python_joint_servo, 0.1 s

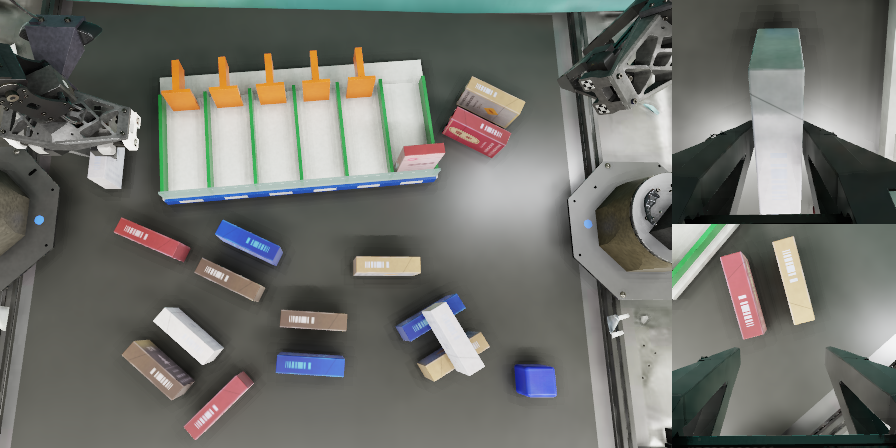R joints -43 -43 47 1 60 -1, 154 -295 215, 29 33 -90, 75 -67 0, 44. L joints 31 -18 61 0 47 -59, 95 306 54, 1 0 -100, 1 -100 0, 19. Camera -137 -3 677, 21 -3 -98, 1 -100 4
right.servo_j([-0.743, -0.745, 0.812, 0.015, 1.043, -0.015])
right.gripper.move(0.044)
left.servo_j([0.537, -0.320, 1.059, -0.006, 0.824, -1.030])
left.gripper.move(0.019)

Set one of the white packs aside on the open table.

right.gripper.move(0.043)
left.servo_j([0.541, -0.302, 1.057, -0.006, 0.823, -1.023])
left.gripper.move(0.007)
